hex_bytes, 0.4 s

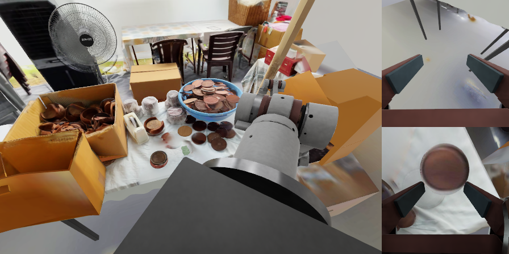R 363 723 723, -1 100 1, 94 1 -34, 74. L -713 809 -109, -65 66 37, 48 -2 88, 78. Base. Head -60 44. Camera 727, 0 70 72, 100 0 0

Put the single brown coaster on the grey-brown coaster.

6267536437E88047FB3E1800800800800800800000800800800800800
